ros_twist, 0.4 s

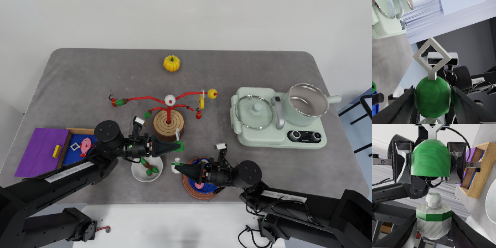R 157 0 192, 18 98 4, 31 -2 -95, 34. L 214 11 213, 3 -100 -3, -30 -4 95, 36. Camera 0 6 770, 46 -4 -89, -1 -100 4

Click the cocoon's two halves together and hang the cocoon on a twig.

right_twist: {linear: {x: 0.000, y: 0.000, z: -0.001}, angular: {x: -0.01, y: -0.01, z: 0.01}}
right_gripper: {position: 0.000}
left_twist: {linear: {x: 0.000, y: 0.000, z: 0.000}, angular: {x: 0.00, y: -0.01, z: 0.00}}
left_gripper: {position: 0.001}
